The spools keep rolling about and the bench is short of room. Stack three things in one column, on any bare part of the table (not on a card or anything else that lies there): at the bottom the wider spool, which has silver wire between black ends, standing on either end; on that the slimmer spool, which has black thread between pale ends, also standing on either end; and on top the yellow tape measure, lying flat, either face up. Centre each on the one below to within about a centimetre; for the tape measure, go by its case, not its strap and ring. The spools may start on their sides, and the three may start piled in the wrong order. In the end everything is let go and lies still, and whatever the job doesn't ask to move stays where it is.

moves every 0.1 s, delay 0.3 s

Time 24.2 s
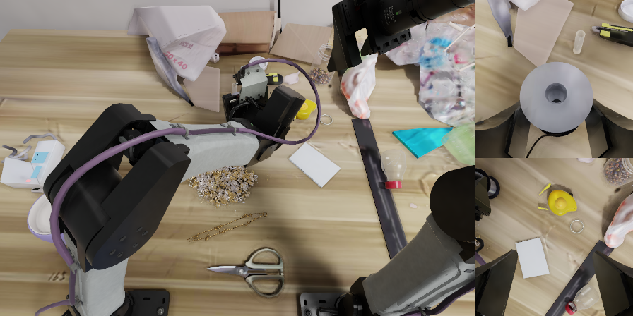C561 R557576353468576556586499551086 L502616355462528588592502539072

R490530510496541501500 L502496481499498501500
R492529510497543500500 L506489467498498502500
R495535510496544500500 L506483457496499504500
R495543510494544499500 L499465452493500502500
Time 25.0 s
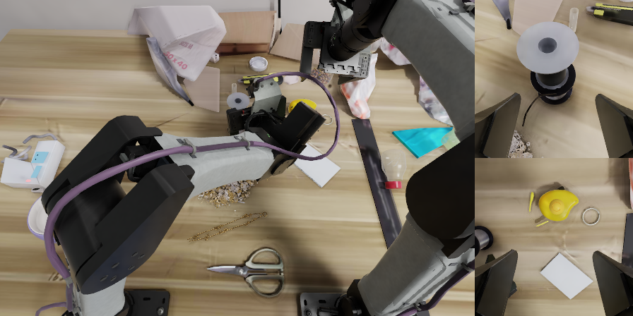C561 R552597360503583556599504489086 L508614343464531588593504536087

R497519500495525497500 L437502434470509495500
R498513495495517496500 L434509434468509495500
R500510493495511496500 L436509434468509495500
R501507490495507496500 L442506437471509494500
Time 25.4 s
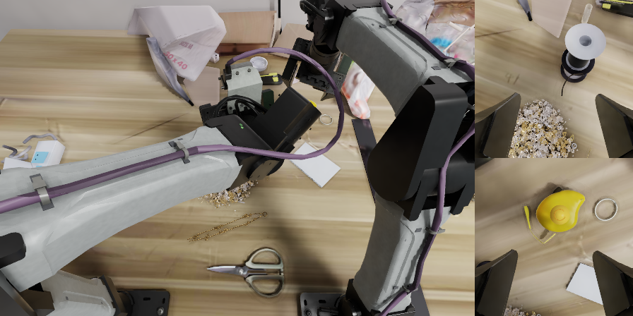C561 R549610365518587547591504458086 L497601328471545585595500532087

R502505489495505495500 L447505441474509495500
R501504489495504495500 L457506451478508497500
R501504488495503495500 L466506459482507498500
R501505488495502495500 L476506469486506499500
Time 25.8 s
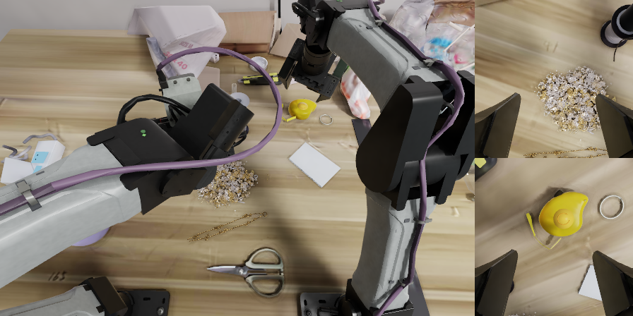C561 R548612367521587545586505450086 L478600313480565573596499528087

R501505488495502495500 L482505475490505500500
R501505489495502496500 L488504481492504500500
R502504492496501497500 L491503484494503500500
R503502496 L492502486494503500500
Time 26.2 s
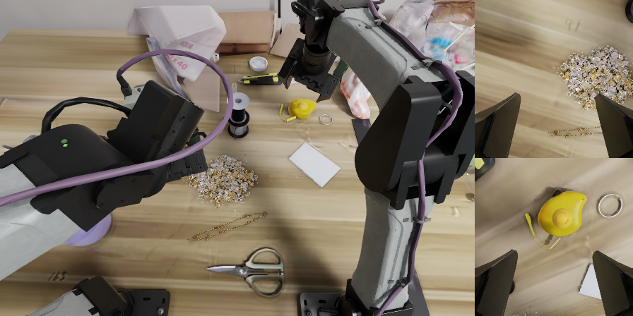C561 R548612366523587544586503449086 L469600305484573566597498526087

R502500499 L493502486495503500500
R501498501 L493501487495502500500
L493501487496502500500
L494501489496502500500
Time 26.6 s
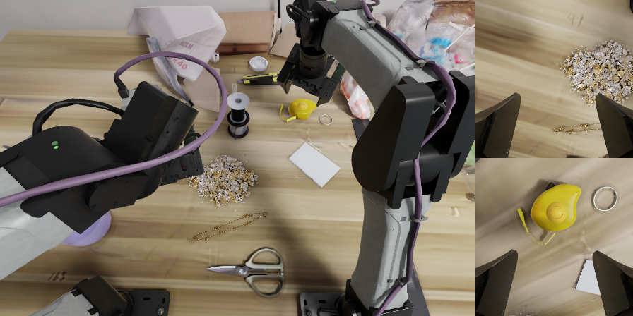C561 R548614364526588540585499448086 L468601304485575565597499525087

L496501493497502501500
L498502496
hold
hold
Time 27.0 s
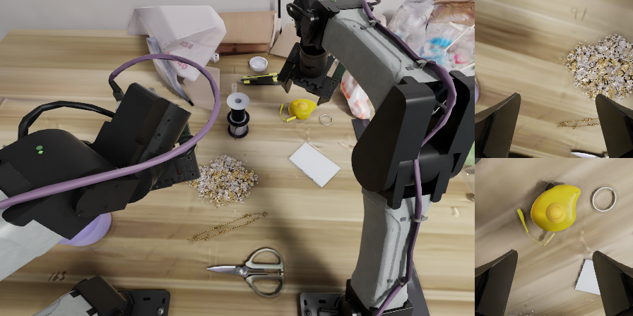C561 R548613364526588540585499447086 L466600301486577563597499523087

hold
hold
R500508506502499501500
R501515512503498501500
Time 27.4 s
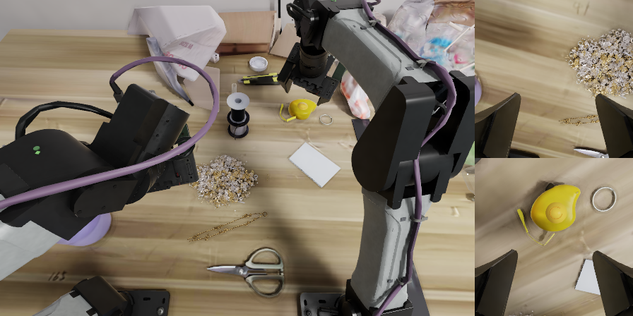C561 R548613364526588540585499447086 L466601300486578562598500522087

R503529516503497501500
R504542518502496501500
R505546516501496501500
R506543515501497501500
R506535513502498502500
R504530512502498502500
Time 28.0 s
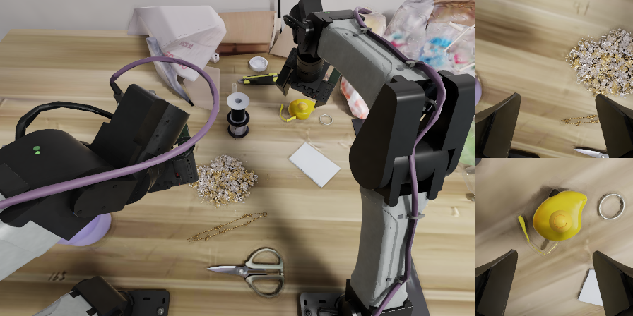C561 R548620367526587541586498449086 L466601300486578561598500522087

R503525508502498502500
R503522506501498502500
R502516503
R501511504
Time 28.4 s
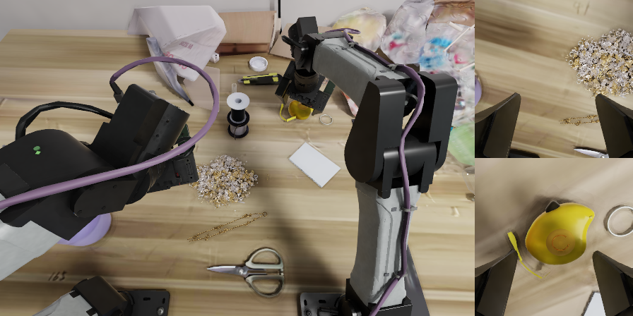C561 R550630369527587541586497449086 L466601300486578561598500522087

R501509502
R501509502
R501509501
R501509501
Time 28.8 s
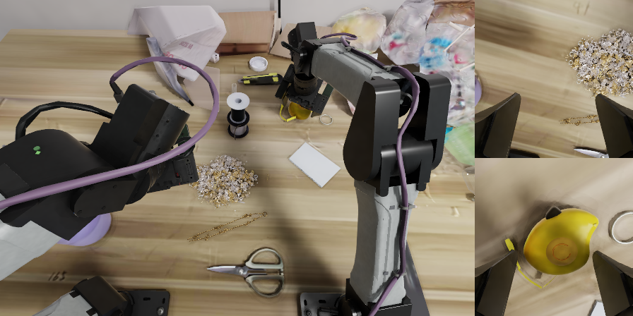C561 R551633370527587541586497450086 L466601300486578561598500522087

R501507500
R500504501
R499501501
hold
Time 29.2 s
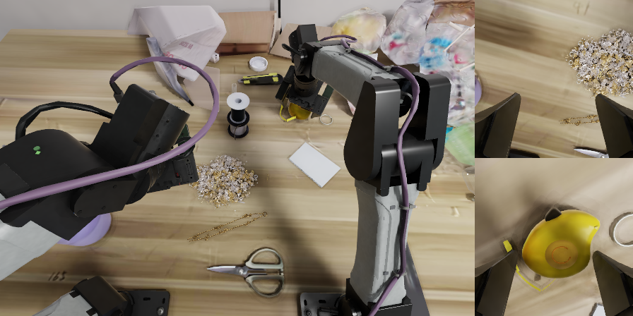C561 R551634370526588541587498450086 L466601300486578561598500522087

hold
hold
hold
R500499499500500500466
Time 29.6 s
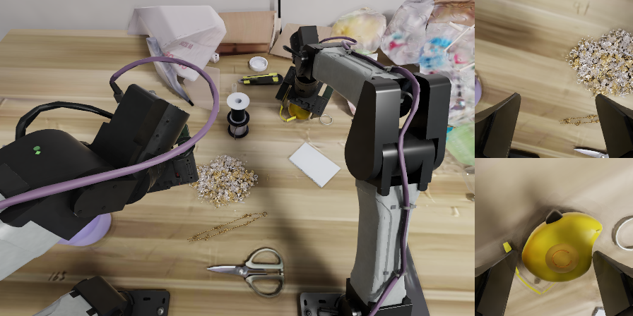C561 R551635370524588542587499451086 L466601300486578561598500522087

R500499500500500500466
R500499500500500500479
R500499500500500500484
R500499500500500500484
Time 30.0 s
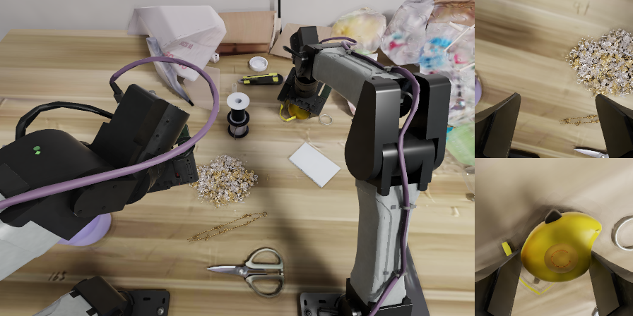C561 R551635370524588542587499451072 L466601300486578561598500522087

R500499500500500500483
R500489494498500500490
R500480489495500499490
R500459486495500499490
R499438486496500499490
R490420493502496500490
R483410495505492501490
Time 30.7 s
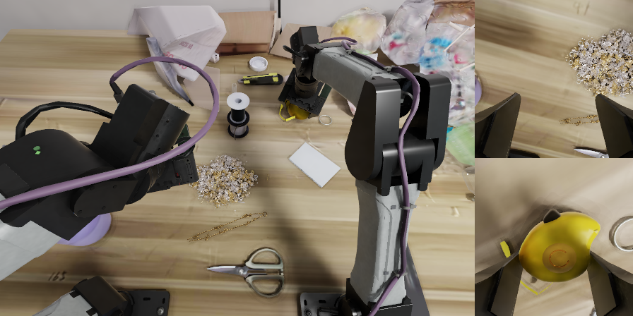C561 R551635369524589539587498451070 L466601300486578561598500522087

R464413487508482501490
R444414480510473501490
R427423470509465501490
R420431465508462501490
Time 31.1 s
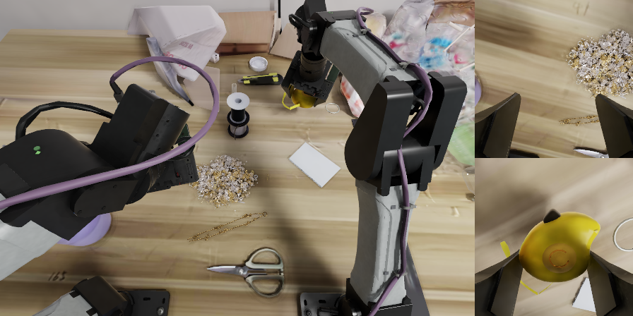C561 R550619369523589540589498454070 L466601300486578562598500522087

R423446463505461501490
R428457463503462500490
R435469467501466500490
R438472471501469500490
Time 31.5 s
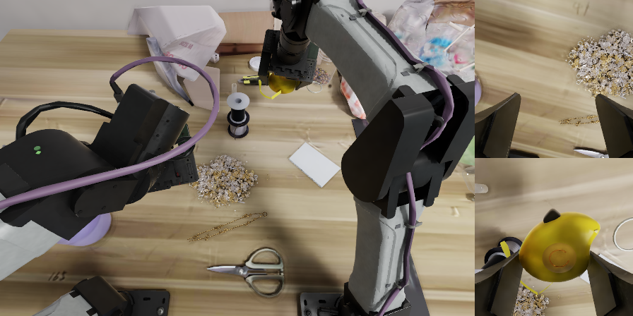C561 R528601363507586551599501485070 L466601300486577562598500522087

R454481481502478501490
R468497490501485500490
R485510494498492499490
R493513497497496498490
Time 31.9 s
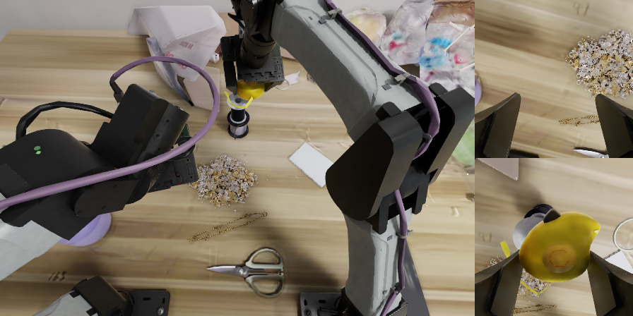C561 R507597353490587549598501519070 L466601300486577562598500522087

R495508499
R495501499
R495496498
R495493498
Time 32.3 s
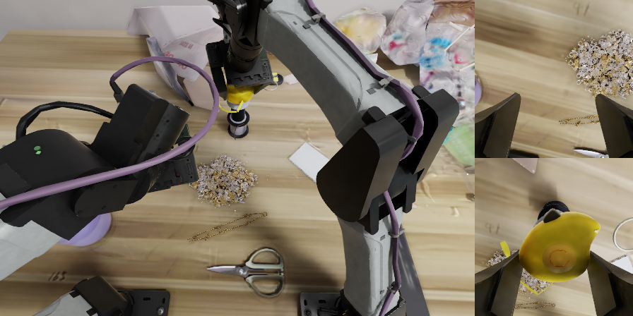C561 R503599352487588546596500527070 L466601300486577562598500522087

R495493498
R495494498
R496494498
R497494499
R498494500
R500494500
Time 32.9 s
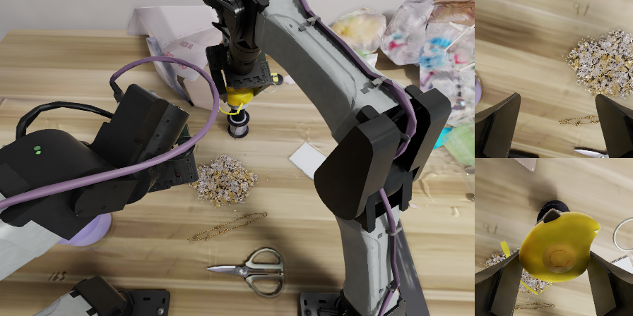C561 R502601352488589545596499527070 L466601300486577562598500522087

R500494501
R500494501
R500494501
R500494500
R500495500
R500496500
R500496500
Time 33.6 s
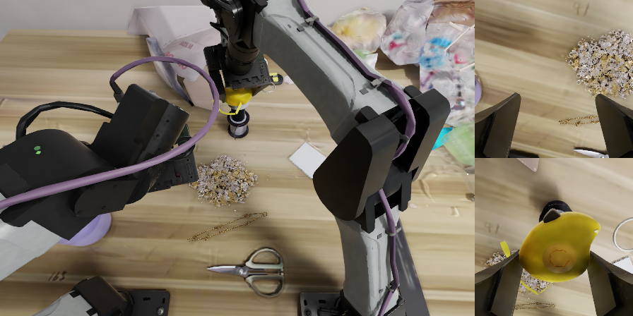C561 R502600351487588545596499528070 L466601300486577562598500522087

R500497500
R500498499
hold
hold
hold
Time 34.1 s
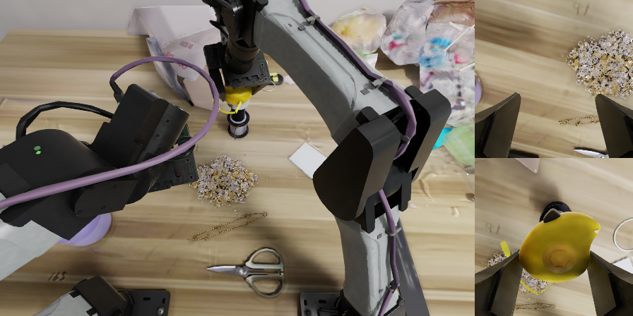C561 R502600352487588545596500528070 L466601300486577562598500522087

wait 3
R499502500501500501490
R498506501502500502490
R499509500
R498510502
R496508505502500502490
R496507506
R496505506503501502490
R496505506
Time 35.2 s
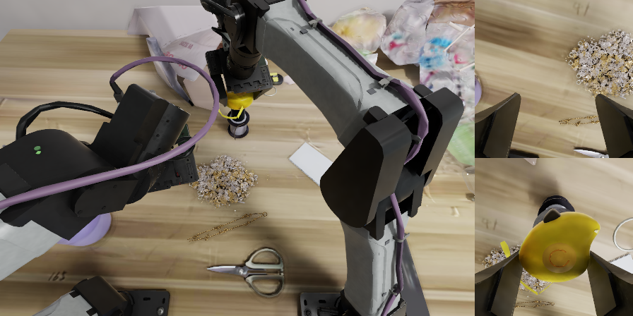C561 R503602349487589544596499528070 L466601300486577562598500522087

R497504505
R497502506
R497502505
R497502505
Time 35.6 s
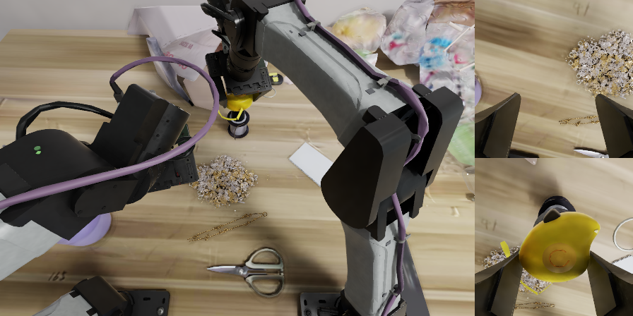C561 R502603349487589544596500529070 L466601300486577562598500522087

R498502504
R498501504
R499500502
hold
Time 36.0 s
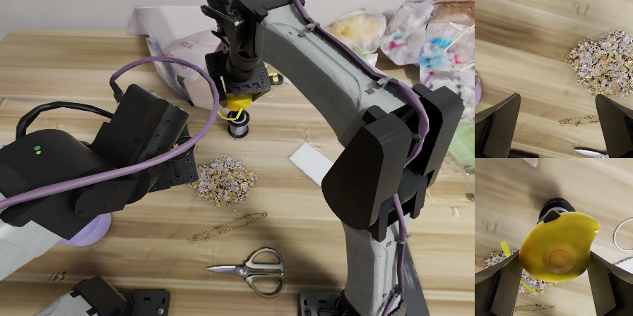C561 R502603350487588545596500529070 L466601300486577562598500522087

hold
hold
hold
R501500500499500499518
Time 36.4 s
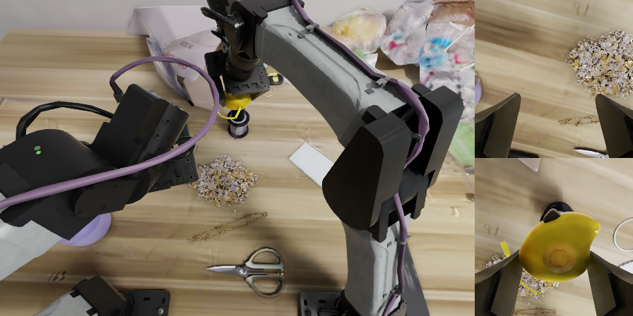C561 R502603351486587547596501528070 L466601300486577562598500522087

R500500500499500499517
R500500500499499499515
hold
R501502499
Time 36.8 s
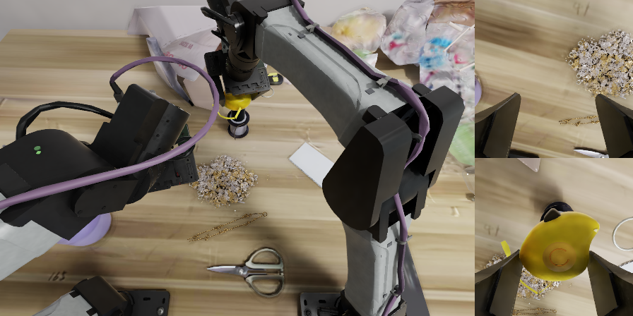C561 R501603351486587547596501528079 L466601300486577562598500522087

R501504498
R502506497
R502506497
R505500491496500498500
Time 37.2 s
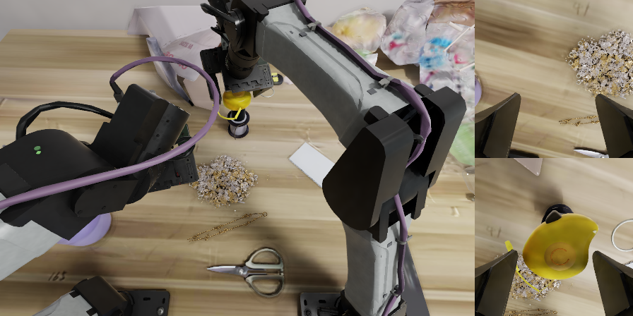C561 R501602352485587548596501528086 L466601300486577562598500522087

R507493486495500497500
R507479485496500498500
R506467485
R514462489501503500500
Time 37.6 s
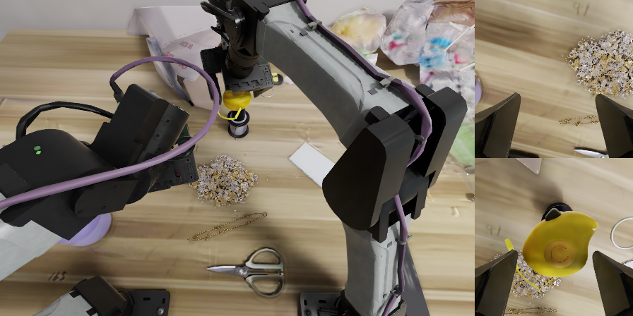C561 R502601351486587547596501528086 L466601300486577562598500522087

R523465492502505501500
R536477493502508501500
R545474497505510502500
R547476499505511502500
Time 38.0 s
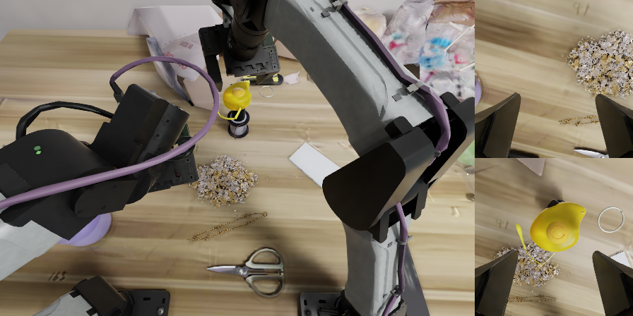C561 R503588349484585550596502528086 L466601300486577562598500522087

R539480503506509502500
R524491504504507502500
R516500504502505501500
R510502506502504501500
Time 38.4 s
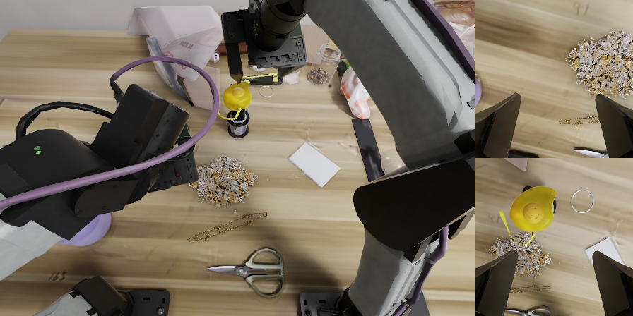C561 R514580346487584553598502521086 L466601300486577562598500522087

R507501507502503501500
R506500507503503501500
R506500507503503501500
R506499507503503501500
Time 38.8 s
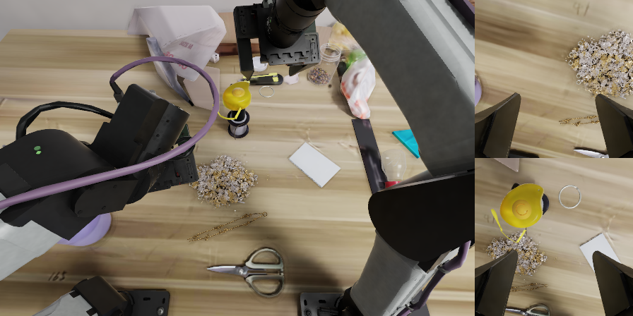C561 R518578345488583554598502518086 L466601300486577562598500522087

R506499507503503501500
R505498507502502501500
R503499505
R501499503
hold
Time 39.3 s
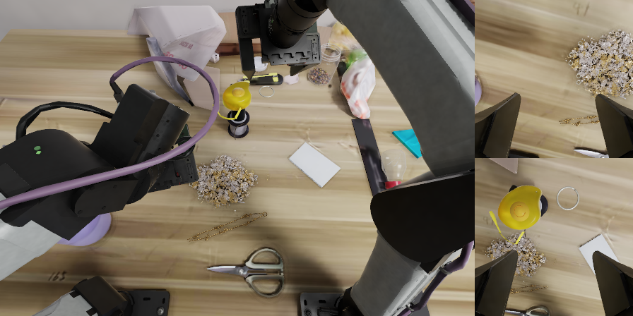C561 R519579346488583555598503517086 L466601300486577562598500522087

hold
hold
hold
hold
